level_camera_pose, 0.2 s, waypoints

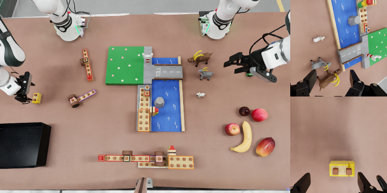R -698 968 368, 5 100 3, 3 3 -100, 89. L 382 715 388, -44 88 19, -85 -47 21, 68. Camera 1047, -2 94 33, 100 2 0
R325742342505600503503503400089 L595679347456588519415453521068

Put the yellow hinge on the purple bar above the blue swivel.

R324743339501600500502500400090 L595679347456588519415453521067
